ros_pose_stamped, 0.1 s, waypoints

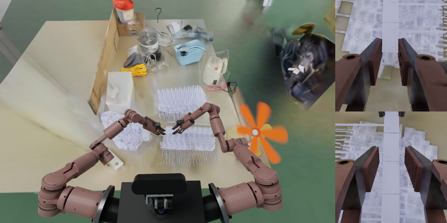R 502 -83 96, -4 58 -81, 100 6 -1, 30. L 498 -5 87, 3 -61 -79, -100 -5 0, 18. Camera -138 -23 1267, 57 -1 -82, -2 -100 0
right_pose: {position: {x: 0.5022, y: -0.0828, z: 0.0958}, orientation: {x: -0.654, y: -0.692, z: -0.209, w: 0.225}}
right_gripper: {position: 0.0300}
left_pose: {position: {x: 0.4978, y: -0.0049, z: 0.0874}, orientation: {x: 0.685, y: -0.653, z: 0.233, w: 0.224}}
left_gripper: {position: 0.0183}

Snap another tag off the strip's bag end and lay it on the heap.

right_pose: {position: {x: 0.5024, y: -0.0790, z: 0.0860}, orientation: {x: -0.654, y: -0.690, z: -0.212, w: 0.229}}
right_gripper: {position: 0.0321}
left_pose: {position: {x: 0.4979, y: 0.0051, z: 0.0867}, orientation: {x: 0.689, y: -0.649, z: 0.232, w: 0.223}}
left_gripper: {position: 0.0082}
